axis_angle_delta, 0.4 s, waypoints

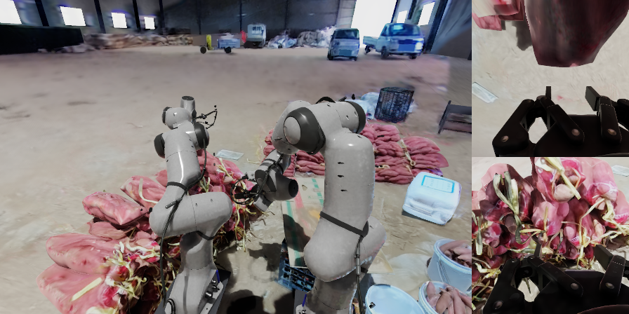R 426 175 174, 44 72 -54, 76 -62 -21, 88. L 757 642 260, 25 24 -94, -78 63 -4, 62. Camera -520 -73 883, 86 25 -45, 28 -96 0

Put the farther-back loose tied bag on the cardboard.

right position: 0.1 -0.2 0.2; rotation: 0.18 -0.93 0.34 0.2; gripper: 8.9
left position: 1.0 0.1 -0.5; rotation: 0.74 -0.67 0.05 1.8
